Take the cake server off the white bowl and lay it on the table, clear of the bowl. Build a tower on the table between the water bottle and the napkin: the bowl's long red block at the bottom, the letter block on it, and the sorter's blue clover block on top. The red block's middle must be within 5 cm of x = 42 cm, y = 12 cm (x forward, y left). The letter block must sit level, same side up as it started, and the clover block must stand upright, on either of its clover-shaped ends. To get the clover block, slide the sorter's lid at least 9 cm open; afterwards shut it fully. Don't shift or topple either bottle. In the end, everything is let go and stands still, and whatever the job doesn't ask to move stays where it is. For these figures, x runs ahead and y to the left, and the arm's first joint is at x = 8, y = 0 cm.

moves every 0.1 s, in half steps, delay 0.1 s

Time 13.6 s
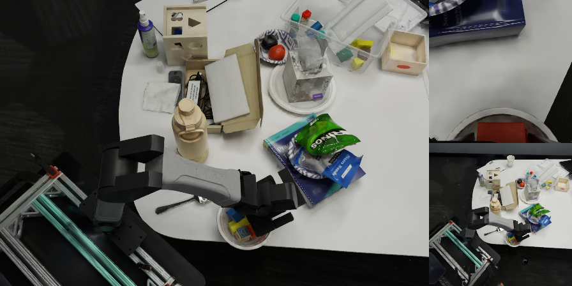C564 R530732307540590516539499408066

R500500500500500500460
R500500498500502500460
R500500498500502500460
R500500498500502500460
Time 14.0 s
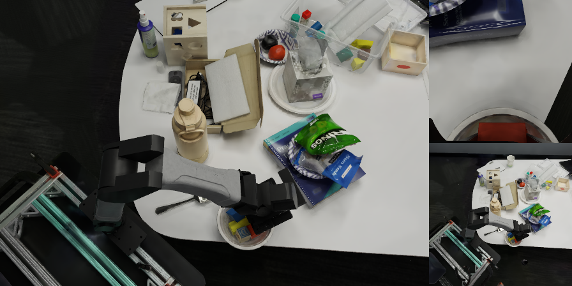C564 R530732307540590516539499408057

R506434499499500494490
R512370499501500490490
R512334501501500486490
R526316503501500474490
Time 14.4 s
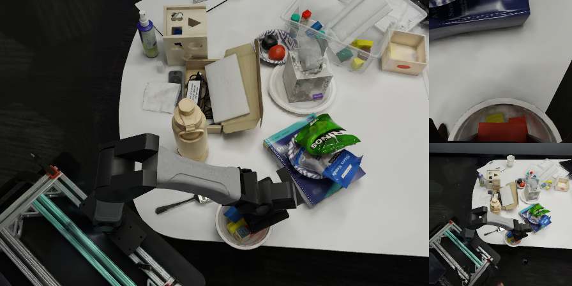C564 R526727307534593516539502408057

R475366516503496472490
R414426528506494477490
R361474539507490485490
R346494545509488487490
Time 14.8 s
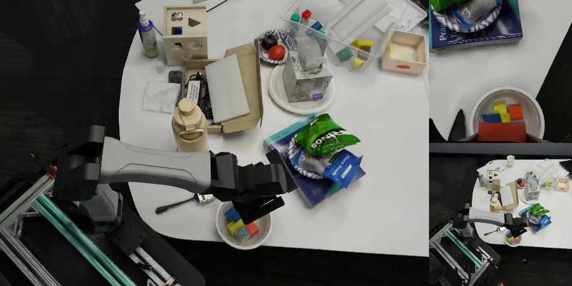C564 R519710309544588518542498409057

R341498543507490489490
R337498540507490491490
R342500549507484491490
R349502557507478491490
